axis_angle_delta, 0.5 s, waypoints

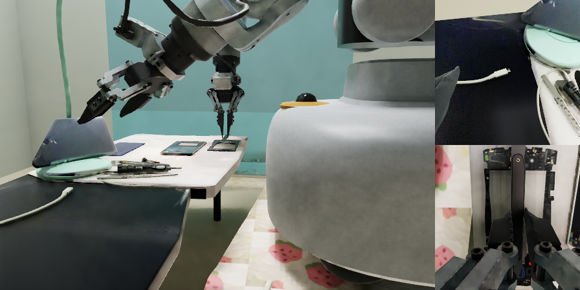R 282 -156 32, -1 18 -98, 100 2 -1, 11. L 413 219 112, 79 -11 -61, -16 -99 -2, 92. Camera 159 710 169, 16 -97 -18, -99 -16 -1

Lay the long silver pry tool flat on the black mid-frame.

right position: 0.2 -1.1 -1.2; rotation: -0.74 -0.55 -0.39 0.3; gripper: 0.0
